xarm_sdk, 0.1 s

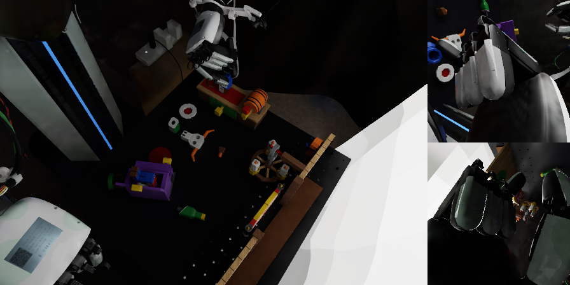R 429 -281 215, -1 42 -91, -100 -2 0, 23, tips 38 96 69, 40 48 74, 24 75 5, 40 72 -8, 55 71 -20. L 382 178 131, 40 -8 -91, 5 -99 10, 14, tips 19 -92 79, 18 -51 80, 14 -73 18, 31 -74 7, 48 -74 -3. Camera 628 -214 665, -28 38 -88, 80 59 0
right.set_servo_cartesian([429.4, -280.6, 215.5, -179.8, 24.8, -88.6])
right.set_gripper_position(202)
right.move_thumb(38.3, 96.0, 69.5)
right.move_index(39.5, 48.1, 73.9)
right.move_middle(24.1, 74.7, 5.4)
right.move_ring(39.9, 72.1, -7.8)
right.move_little(55.2, 70.5, -19.6)
left.set_servo_cartesian([381.9, 178.1, 131.4, 173.5, -23.3, 5.3])
left.set_gripper_position(123)
left.move_thumb(18.6, -91.8, 78.9)
left.move_index(17.7, -50.9, 80.1)
left.move_middle(14.3, -73.2, 17.8)
left.move_ring(30.9, -73.5, 7.4)
left.move_little(47.8, -73.6, -2.8)

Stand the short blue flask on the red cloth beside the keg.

right.set_servo_cartesian([429.4, -280.3, 215.7, -179.7, 24.9, -88.7])
right.set_gripper_position(252)
right.move_thumb(38.3, 95.4, 69.4)
right.move_index(39.5, 48.4, 73.8)
left.set_servo_cartesian([396.1, 187.5, 115.8, 176.5, -22.5, 2.2])
left.set_gripper_position(0)
left.move_thumb(18.6, -91.9, 78.9)
left.move_middle(14.2, -73.2, 17.7)
